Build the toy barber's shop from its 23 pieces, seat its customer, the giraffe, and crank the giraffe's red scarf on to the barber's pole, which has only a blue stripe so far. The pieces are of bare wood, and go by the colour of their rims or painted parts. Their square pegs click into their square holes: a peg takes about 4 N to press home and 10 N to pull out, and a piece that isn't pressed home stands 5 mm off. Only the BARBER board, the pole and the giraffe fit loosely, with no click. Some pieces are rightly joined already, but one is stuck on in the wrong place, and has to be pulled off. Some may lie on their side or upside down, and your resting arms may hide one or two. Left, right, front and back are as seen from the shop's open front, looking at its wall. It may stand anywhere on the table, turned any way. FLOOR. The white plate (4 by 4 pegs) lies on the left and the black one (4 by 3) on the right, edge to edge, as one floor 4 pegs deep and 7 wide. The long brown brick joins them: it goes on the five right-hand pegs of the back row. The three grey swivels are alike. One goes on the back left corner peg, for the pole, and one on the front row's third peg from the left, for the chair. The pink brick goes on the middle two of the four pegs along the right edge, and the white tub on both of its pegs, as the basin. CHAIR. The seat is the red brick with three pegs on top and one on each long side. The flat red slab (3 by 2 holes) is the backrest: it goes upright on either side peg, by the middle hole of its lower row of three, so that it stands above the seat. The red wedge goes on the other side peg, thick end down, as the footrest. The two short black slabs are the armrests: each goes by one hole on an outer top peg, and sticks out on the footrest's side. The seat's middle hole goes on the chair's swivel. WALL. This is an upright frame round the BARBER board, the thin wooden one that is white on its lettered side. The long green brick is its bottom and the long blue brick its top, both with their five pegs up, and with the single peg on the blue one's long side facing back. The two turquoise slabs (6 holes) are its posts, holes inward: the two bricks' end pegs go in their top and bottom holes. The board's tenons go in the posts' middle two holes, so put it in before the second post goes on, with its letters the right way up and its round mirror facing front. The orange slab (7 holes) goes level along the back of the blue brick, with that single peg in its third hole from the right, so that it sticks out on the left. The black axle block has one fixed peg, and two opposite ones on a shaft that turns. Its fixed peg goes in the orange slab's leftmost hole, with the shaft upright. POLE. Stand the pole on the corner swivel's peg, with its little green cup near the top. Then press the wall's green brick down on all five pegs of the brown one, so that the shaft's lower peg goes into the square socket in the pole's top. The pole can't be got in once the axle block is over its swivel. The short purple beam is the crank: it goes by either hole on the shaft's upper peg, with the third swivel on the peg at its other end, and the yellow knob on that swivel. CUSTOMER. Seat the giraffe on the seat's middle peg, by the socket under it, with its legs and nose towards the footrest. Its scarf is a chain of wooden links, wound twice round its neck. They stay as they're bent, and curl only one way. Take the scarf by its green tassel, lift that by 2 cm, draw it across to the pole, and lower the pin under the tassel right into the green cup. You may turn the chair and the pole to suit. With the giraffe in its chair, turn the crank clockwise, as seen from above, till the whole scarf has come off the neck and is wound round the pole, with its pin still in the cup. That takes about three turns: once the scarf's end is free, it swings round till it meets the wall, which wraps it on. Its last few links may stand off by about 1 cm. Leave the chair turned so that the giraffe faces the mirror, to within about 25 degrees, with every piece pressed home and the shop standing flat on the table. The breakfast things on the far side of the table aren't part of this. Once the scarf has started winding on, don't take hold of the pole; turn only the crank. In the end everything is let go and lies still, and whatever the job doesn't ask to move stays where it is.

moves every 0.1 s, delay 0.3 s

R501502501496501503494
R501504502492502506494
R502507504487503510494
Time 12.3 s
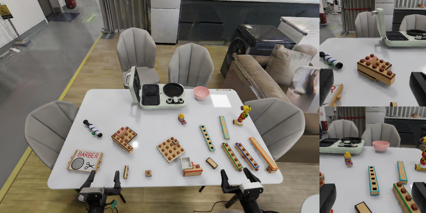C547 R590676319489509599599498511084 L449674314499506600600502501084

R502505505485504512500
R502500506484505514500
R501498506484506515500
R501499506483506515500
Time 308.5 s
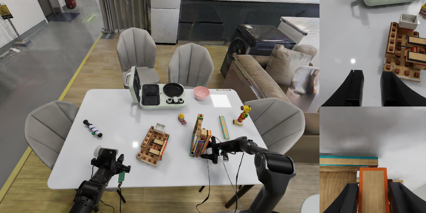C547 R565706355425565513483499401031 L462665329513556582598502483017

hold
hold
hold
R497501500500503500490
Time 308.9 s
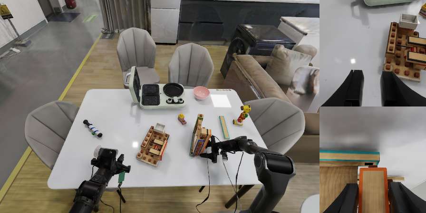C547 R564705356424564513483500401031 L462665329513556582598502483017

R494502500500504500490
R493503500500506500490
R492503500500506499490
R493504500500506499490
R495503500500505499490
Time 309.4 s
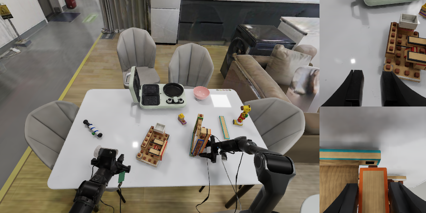C547 R563705356424564515480499402031 L462665329513556582598502483017

R498504499500503499490
R501504499
R502503499
R502503499
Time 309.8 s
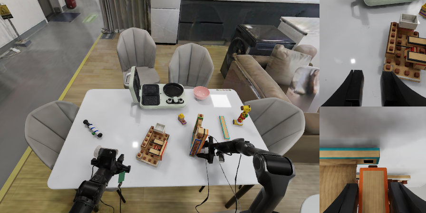C547 R560706356425563518476499403031 L462665329513556582598502483017

R502503499
R502503499
R502503499
R501502499
hold
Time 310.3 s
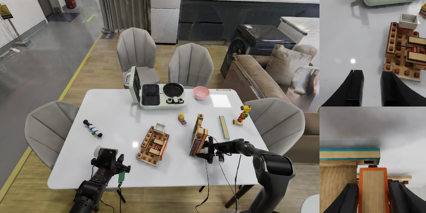C547 R560706356425564519475499403031 L462665329513556582598502483017

hold
hold
hold
R500499501
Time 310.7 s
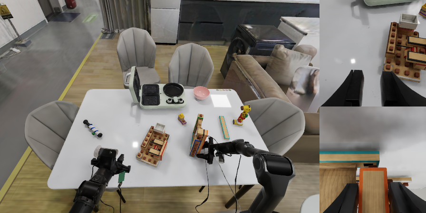C547 R560707356426564519475499403031 L462665329513556582598502483017

hold
R501499503
R502499506
R501499506
R501499505
R501501502
R501502501
R501502501
R501502501
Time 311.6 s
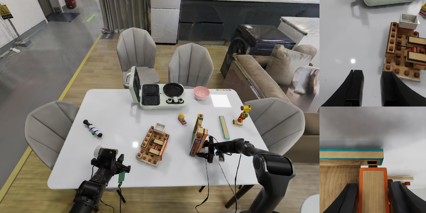C547 R561706357426564520474500403031 L462665329513556582598502483017

hold
hold
hold
hold
hold
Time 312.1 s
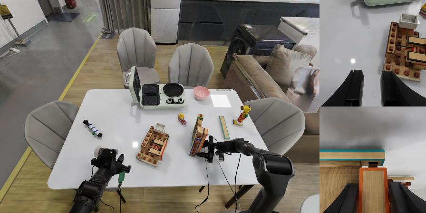C547 R561706358426564520474500403031 L462665329513556582598502483017

hold
R500501500
R500502500
R500503500
R500503500
R501504500
R501504500
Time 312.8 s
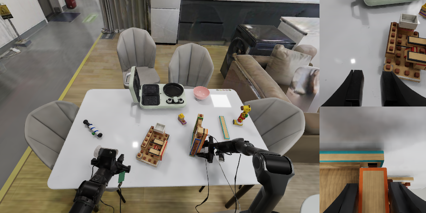C547 R561707358426564519475499403031 L462665329513556582598502483017

R501506499
R501507499
R501506499
R500505499
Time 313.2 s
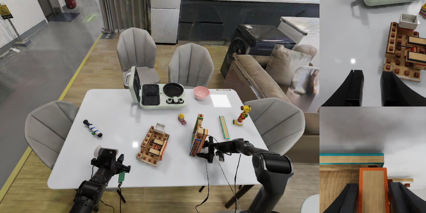C547 R561708358426564519475499403031 L462665329513556582598502483017

R500503499
R500503499
R500503499
R500503499
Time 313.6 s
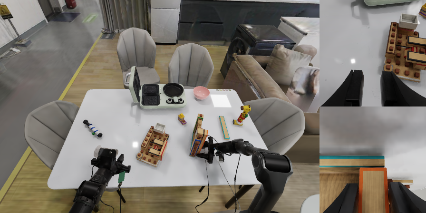C547 R561709358425564518476500403031 L462665329513556582598502483017

R501502499
R501502499
R501502499
R501502499
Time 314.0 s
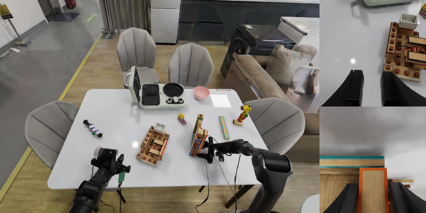C547 R561709358425564519475499403031 L462665329513556582598502483017

R500502499
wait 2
R501505499499500498490
R501509498
R503514497498499496490
R505518495497499495490
R506518495496499494490
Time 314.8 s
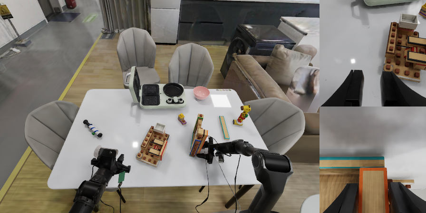C547 R561709358425564519474499403031 L462665329513556582598502483017

R506518494496499494490
R506517495497499495490
R505516495497499495490
R501506498499500498490
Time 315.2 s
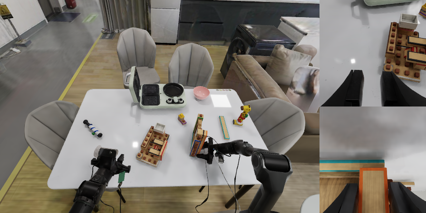C547 R561710358426565519474499403031 L462665329513556582598502483017

R498496502500500502490
R498498501
R498499501
hold
R498499500
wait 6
R499499500500500500514
R500499500500500500513
R501499500500500500509
hold
R507494499
R513489497
